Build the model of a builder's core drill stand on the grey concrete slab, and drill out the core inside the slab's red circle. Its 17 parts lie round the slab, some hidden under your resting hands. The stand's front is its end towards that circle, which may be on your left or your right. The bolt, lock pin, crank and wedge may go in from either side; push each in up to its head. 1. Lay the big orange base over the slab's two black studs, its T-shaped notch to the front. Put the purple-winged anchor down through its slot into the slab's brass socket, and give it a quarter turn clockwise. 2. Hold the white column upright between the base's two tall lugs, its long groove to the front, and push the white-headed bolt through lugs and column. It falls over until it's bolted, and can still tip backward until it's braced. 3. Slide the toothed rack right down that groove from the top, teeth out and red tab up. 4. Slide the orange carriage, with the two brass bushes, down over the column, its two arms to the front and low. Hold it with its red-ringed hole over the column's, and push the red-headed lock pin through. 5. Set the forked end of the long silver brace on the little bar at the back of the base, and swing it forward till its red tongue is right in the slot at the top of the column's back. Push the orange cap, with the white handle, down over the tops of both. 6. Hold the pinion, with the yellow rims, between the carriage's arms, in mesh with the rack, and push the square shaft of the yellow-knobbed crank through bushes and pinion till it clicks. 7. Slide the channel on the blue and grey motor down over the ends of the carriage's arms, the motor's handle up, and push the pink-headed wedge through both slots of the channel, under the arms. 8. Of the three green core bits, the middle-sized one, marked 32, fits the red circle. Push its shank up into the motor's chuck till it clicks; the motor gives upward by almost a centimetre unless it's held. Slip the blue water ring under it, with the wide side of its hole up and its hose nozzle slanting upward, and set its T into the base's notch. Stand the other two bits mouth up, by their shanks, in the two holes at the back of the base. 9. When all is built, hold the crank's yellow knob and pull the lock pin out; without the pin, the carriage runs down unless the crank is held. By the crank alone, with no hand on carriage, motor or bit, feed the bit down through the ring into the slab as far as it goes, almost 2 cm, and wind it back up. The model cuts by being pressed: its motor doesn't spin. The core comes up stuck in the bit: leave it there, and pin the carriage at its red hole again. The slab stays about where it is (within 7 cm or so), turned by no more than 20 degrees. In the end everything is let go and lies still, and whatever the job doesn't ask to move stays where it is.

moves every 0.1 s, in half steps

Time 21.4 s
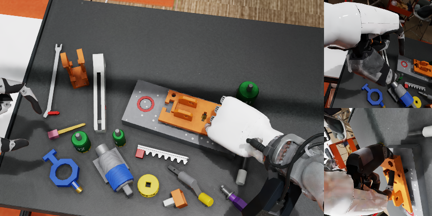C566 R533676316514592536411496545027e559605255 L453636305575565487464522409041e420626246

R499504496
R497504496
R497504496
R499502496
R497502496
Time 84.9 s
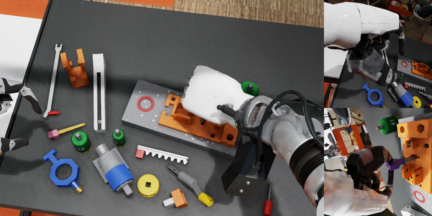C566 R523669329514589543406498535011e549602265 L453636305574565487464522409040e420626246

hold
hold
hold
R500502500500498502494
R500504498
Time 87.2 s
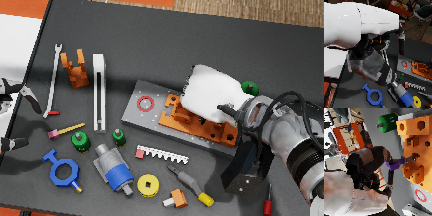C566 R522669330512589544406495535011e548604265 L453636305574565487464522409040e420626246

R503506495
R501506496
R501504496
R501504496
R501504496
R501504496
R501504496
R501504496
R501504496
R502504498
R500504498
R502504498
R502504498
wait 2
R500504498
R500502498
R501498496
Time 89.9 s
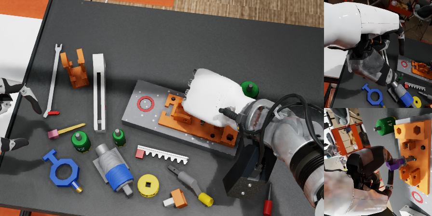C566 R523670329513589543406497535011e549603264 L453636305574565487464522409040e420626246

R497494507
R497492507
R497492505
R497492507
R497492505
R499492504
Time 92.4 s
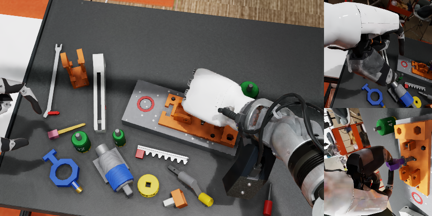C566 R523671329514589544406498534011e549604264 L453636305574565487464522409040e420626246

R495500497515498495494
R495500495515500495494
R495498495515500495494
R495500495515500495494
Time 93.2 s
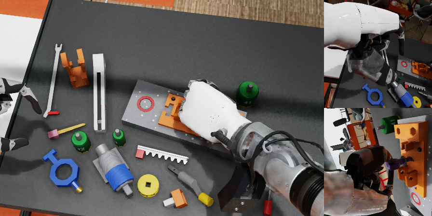C566 R522671327518580558406497534011e554606260 L453636305574565487464522409040e420626246

R495500493517500495494
R495500493517500495494
R495500495513500496494
R495502497512500496494
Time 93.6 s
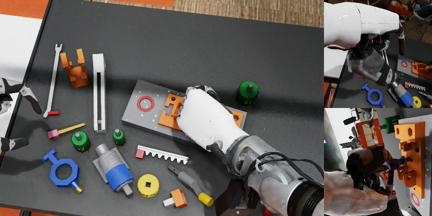C566 R522672326521574564406497534011e554608259 L453636305574565487464522409040e420626246

R497504496508498499494
R497506496508498499494
R495504497
R495502497
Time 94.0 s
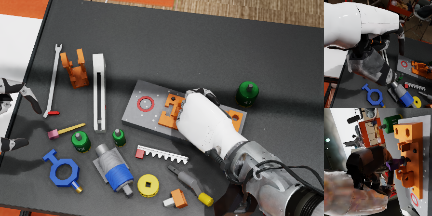C566 R522672326521572566406497533011e554609259 L453636305574565487464522409040e420626246

R495500497
R495500497
hold
hold
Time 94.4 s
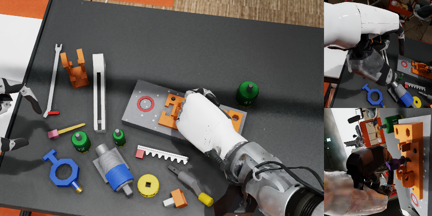C566 R522672326522571567406497533011e554609258 L453636305574565487464522409040e420626246

hold
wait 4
R500506500
R502510498498500500494
R502514500
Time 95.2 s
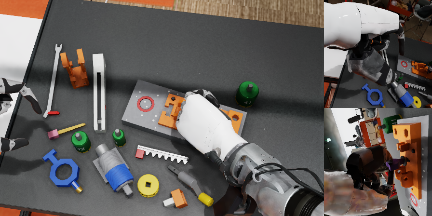C566 R522673325521571567406497533011e554610258 L453636305574565487464522409040e420626246

R500518500
R502514500
R502508500
hold
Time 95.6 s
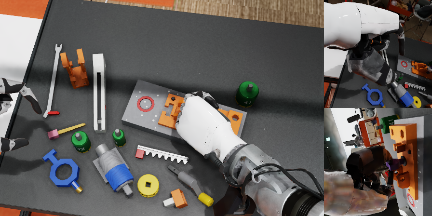C566 R522675325521571567406497533011e553611259 L453636305574565487464522409040e420626246

hold
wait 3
R498502498498514500494
R496500499500526500494
R498500498500538502494
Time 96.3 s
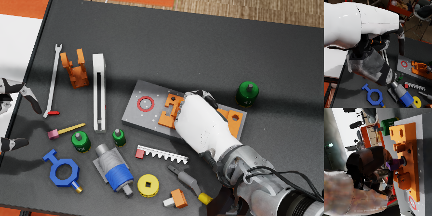C566 R522675326528571565409498541011e552612259 L453636305574565487464522409040e420626246

R498500498500540502494
R498498500500542502494
R498500498498540502494
R500500498500542502494
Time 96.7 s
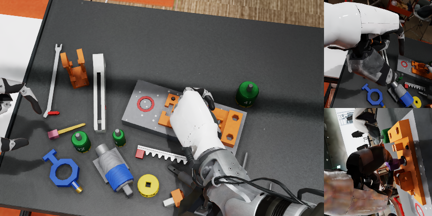C566 R522675326543571556422498562011e548615260 L453636305574565487464522409040e420626246

R500500500500542502494
R500500500500542502494
R502500500500540502494
R502500500500540502494
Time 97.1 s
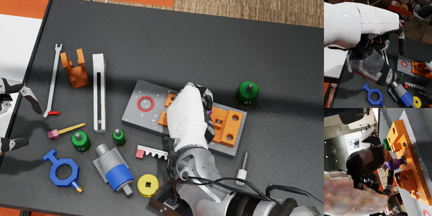C566 R522675326555571544440497580011e541618263 L453636305574565487464522409040e420626246

R502500500500540500494
R502500500500540500494
R504500499500540500494
R502500500500526500494
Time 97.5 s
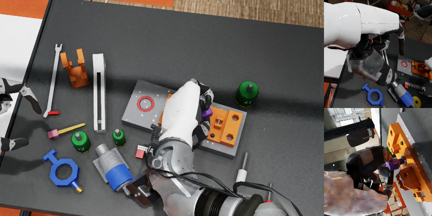C566 R522675326563572530461497592011e533621264 L453636305574565487464522409040e420626246

R506498499500514498494
hold
hold
hold
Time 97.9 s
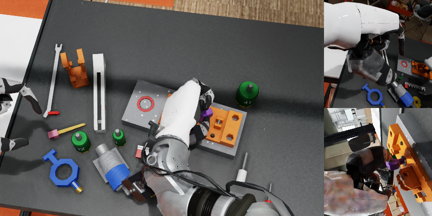C566 R522675326564572527464497593011e531621264 L453636305574565487464522409040e420626246

hold
hold
hold
R498500502502498500514
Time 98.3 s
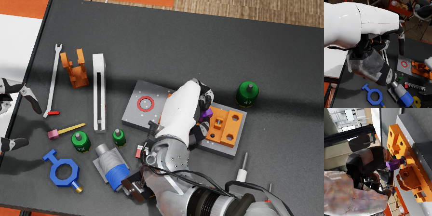C566 R522675326564572527464497593011e530621264 L453636305574565487464522409040e420626246

R498500502502498500511
R498500502502498500506
hold
hold
hold
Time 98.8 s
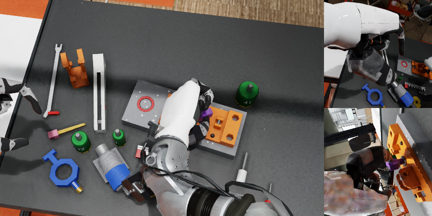C566 R522675326564571528464497593012e530621264 L453636305574565487464522409040e420626246

R496498499500500500515
R495494497500500500515
R500480500500500500510
R507464503500500500505
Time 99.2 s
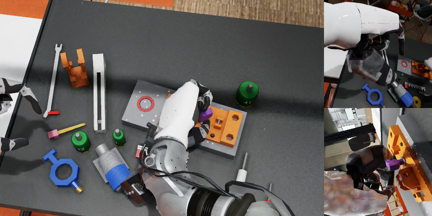C566 R522674325565571527463498593022e531620265 L453636305574565487464522409040e420626246

R509454507
R507454505
R503470504
R500484502
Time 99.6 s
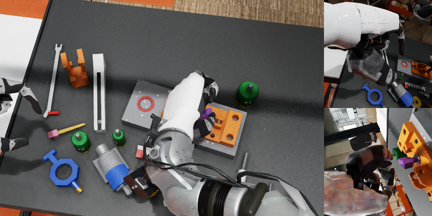C566 R523668326565571527463498593022e534616266 L453636305574565487464522409040e420626246

R500492502
R501492504
R503490506
R503490506
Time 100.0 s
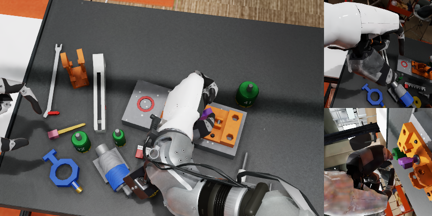C566 R523668326565571527463498593022e535616266 L453636305574565487464522409040e420626246

R501492504
R500496502
R500496502
hold
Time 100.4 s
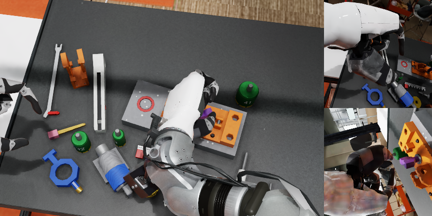C566 R524667326565571527463498593022e535615266 L453636305574565487464522409040e420626246

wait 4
R501494506496502513507
R502488512492502526507
R497492509484502535505
R488502502478498540500
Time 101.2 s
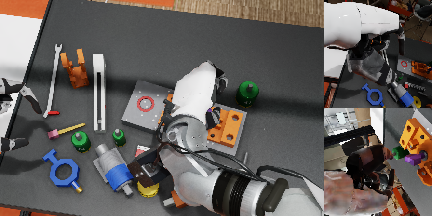C566 R525665328555580523466497594025e540613266 L453636305574565487464522409040e420626246

R483504497477496542500
R483504497479496544500
R483504493479496544500
R482506491477496544500
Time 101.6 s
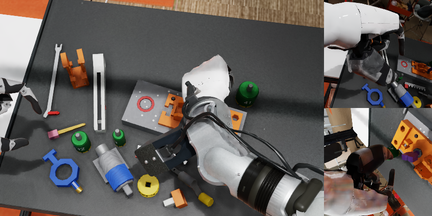C566 R525665328535593513465500594025e546610264 L453636305574565487464522409040e420626246

R484504490479496546500
R484504490479496546500
R484504488482496548500
R482504487484494547500
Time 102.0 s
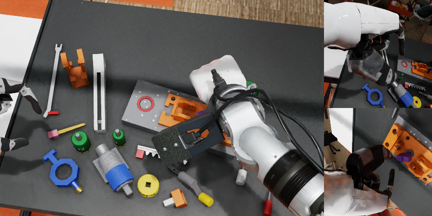C566 R524666326512599503463502593025e550609262 L453636305574565487464522409040e420626246

R484508490489496534500
R485512494495498521500
R487514496498500511500
R489516496497500509500
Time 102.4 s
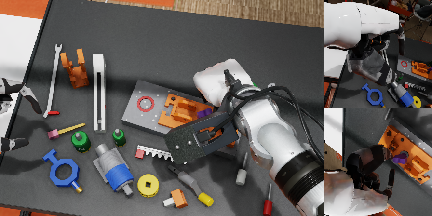C566 R524668326503600501462501593025e551610261 L453636305574565487464522409040e420626246

R489512498497500507500
R491508495497500507500
R491506495497500507500
R489504496497500507500
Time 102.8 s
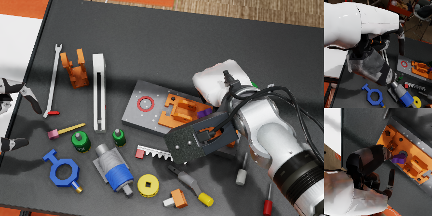C566 R523669326502600500462501593025e550610261 L453636305574565487464522409040e420626246

R491504495
R491502493
R493502495
R495500497
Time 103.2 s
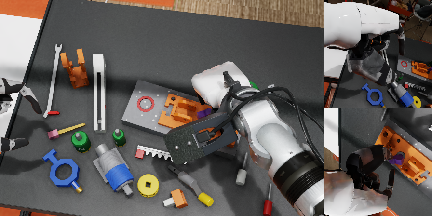C566 R522669325500600499462501593025e550610261 L453636305574565487464522409040e420626246

hold
hold
hold
R500510502
R500518502
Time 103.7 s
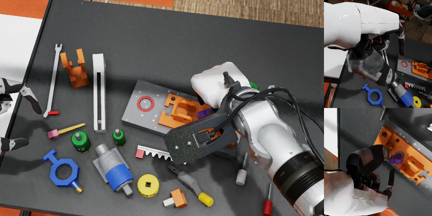C566 R522670326499600499462500593026e550611261 L453636305574565487464522409040e420626246

R502522502
R504522499
R502522498
R502520498
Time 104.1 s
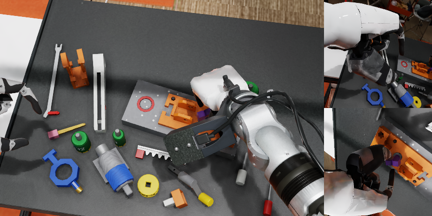C566 R522673326498600499463500593026e549612262 L453636305574565487464522409040e420626246

R502516498
R504514499
R504512497
R504508497
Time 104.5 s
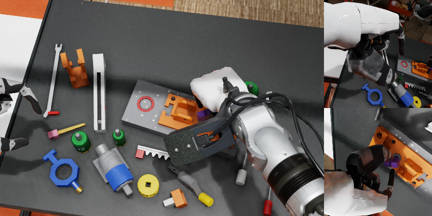C566 R522674326498600499463500593026e548613262 L453636305574565487464522409040e420626246

R502510498499500496485
R502512498499500496485
R504510499499500496478
R506508499499500496484
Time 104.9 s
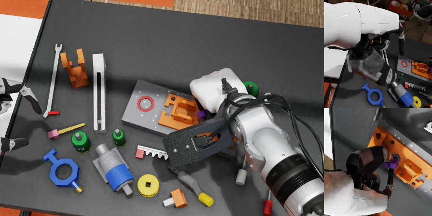C566 R522675326498600499464500593012e548613262 L453636305574565487464522409040e420626246

R504506497499498496493
R504506497499500496494
R504506497499500496494
R504506497
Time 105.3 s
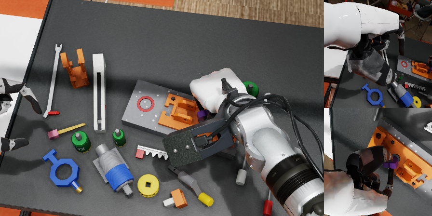C566 R522675326498600499464500593011e548613262 L453636305574565487464522409040e420626246

R504506497
R504506497
R504506497
R504506497
R504506497
R504506497
R504506497
R504506497
R504506497
R504506497
R504506497
R504506497
R502502500500514500494
R502500502500528500494
R503500504500538502494
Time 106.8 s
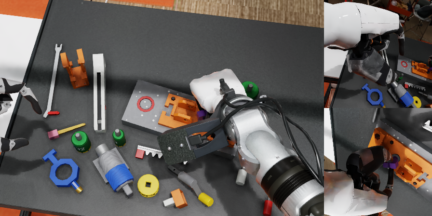C566 R522675326499600499472500596011e547614262 L453636305574565487464522409040e420626246

R504500501500540502494
R504500501500540502494
R504500501502542500494
R504500501502542500494
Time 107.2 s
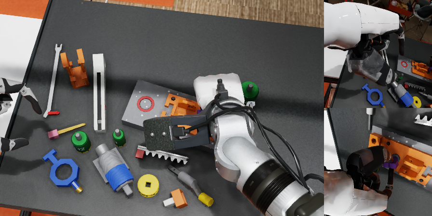C566 R522675326498600499495501600011e544616262 L453636305574565487464522409040e420626246

R506500501502540500494
R506500499502538500494
R506500499502538500494
R506502499500538498494
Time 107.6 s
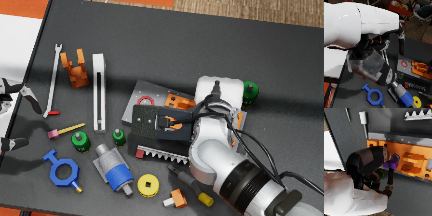C566 R522675326497600501519500598011e539618264 L453636305574565487464522409040e420626246

R506500499500538498494
R508500499500540498494
R508500499500538498494
R508500499500526498494
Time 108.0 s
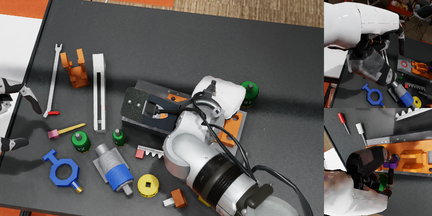C566 R522675326497600501540500592011e532619266 L453636305574565487464522409040e420626246

R506502501500512498494
R504500501
R504500501
R504500499
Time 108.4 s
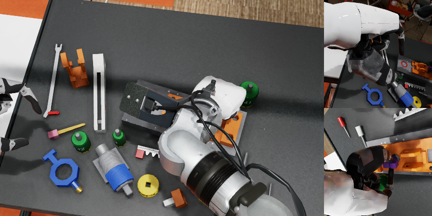C566 R522675326497600500543501590011e530618266 L453636305574565487464522409040e420626246

R504500499
R504500501
R504500501
R504500499
R504500499
hold
R504500501
hold
R502500500
R498498500
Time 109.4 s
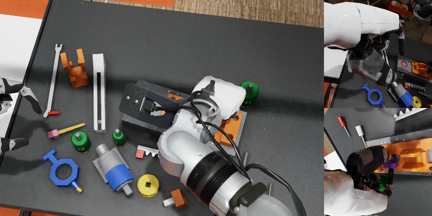C566 R522675326498600501543501591011e530619266 L453636305574565487464522409040e420626246

R498498500500500500514
R500500500500500500511
R498498500500500502506
hold
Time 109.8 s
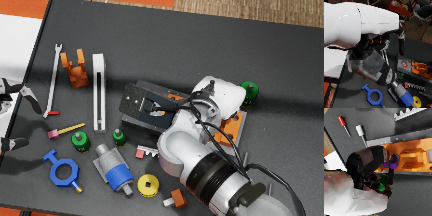C566 R522675326498600501543500590012e530619266 L453636305574565487464522409040e420626246

hold
hold
R498496500500500502515
R498492500500500500515
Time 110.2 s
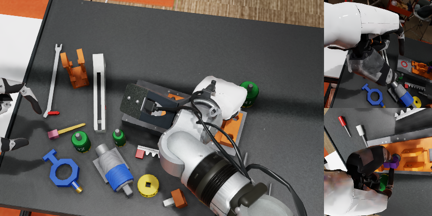C566 R523675326498600501543500590018e530618266 L453636305574565487464522409040e420626246

R496478501500500500510
R494466501500498500505
R494454503
R494454503
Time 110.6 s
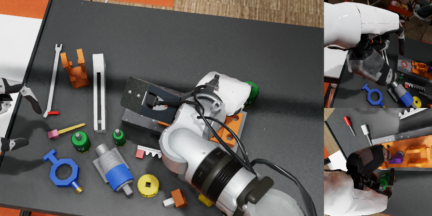C566 R523670325498600500544501590022e532616267 L453636305574565487464522409040e420626246

R492468501
R492484501
R494494503
R497492507
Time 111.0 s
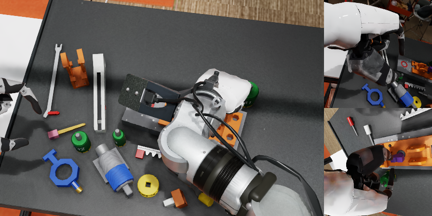C566 R523667325498600500543501590022e533614268 L453636305574565487464522409040e420626246

R497494505
R497494505
R497494505
R497496505
R498498502
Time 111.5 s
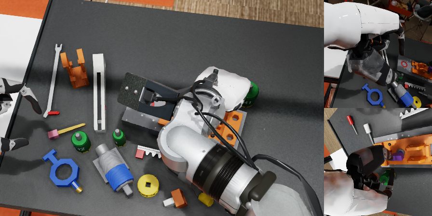C566 R522667326498600501543500590022e533614268 L453636305574565487464522409040e420626246

hold
hold
Le482478489
Le467454483
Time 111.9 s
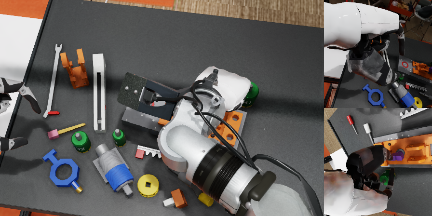C566 R522667326498600501543500590022e533614268 L452637305574566487464522409040e418624245

L504500497e459434483
L506498499e466430489
Le469420497
Le474412504
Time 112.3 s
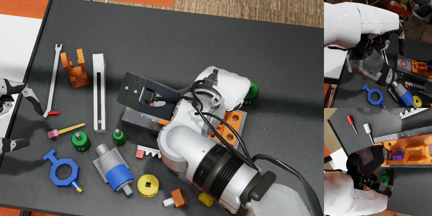C566 R522667326498600501543500590022e533614268 L454636305574566486462523410040e413613244

L496502501e484406513
L492504501498494498500e493406521
L488504502498492498500e503408530
L482504501496490499500e510416533
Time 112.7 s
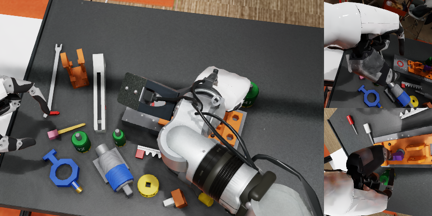C566 R522667326498600501543500590022e533614268 L457635305574565484459525412040e411601248

L473510498494488501500
L463518496492484503500
L461514498495484505500
L473496507503490504500
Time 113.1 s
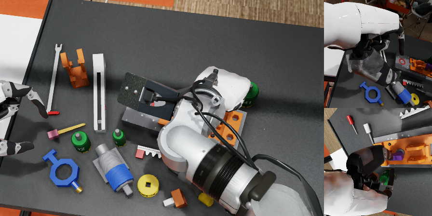C566 R522667326498600501543500590022e533614268 L455637304574565485462522410040e412596250

L485492505502494502500
L490502500
L493512493494498503500
L494514491494500503500
